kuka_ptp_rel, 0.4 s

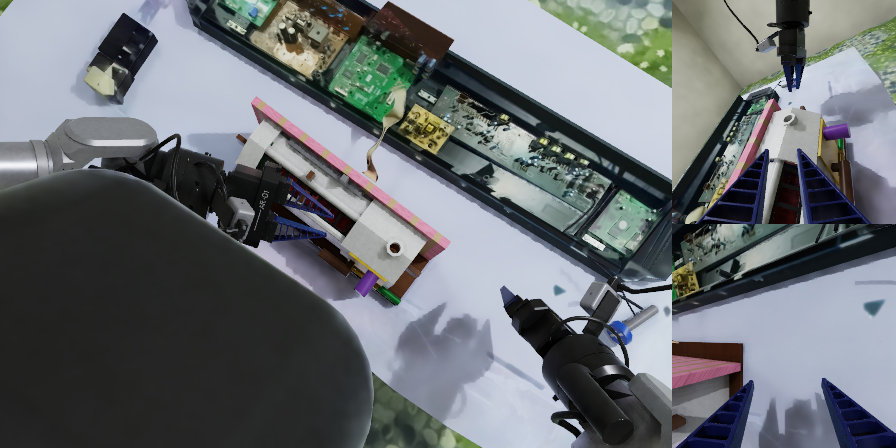R joints -48 -75 96 -90 -21 -6 10, 333 -289 95, 43 41 -81, -4 -88 -47, 63. L joints -7 47 -48 -91 -24 -35 74, 257 21 191, 27 -95 -17, -87 -16 -47, 28. Camera 145 -71 989, 15 10 -98, 54 -84 0

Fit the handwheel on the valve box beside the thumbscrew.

R: PTP_REL {A1 36.33, A2 9.36, A3 -43.10, A4 -4.44, A5 26.05, A6 31.83, A7 0.79}
R: GRIP(64.4)
L: PTP_REL {A1 0.12, A2 0.00, A3 -0.02, A4 0.09, A5 -0.14, A6 -0.04, A7 0.07}
L: GRIP(27.8)
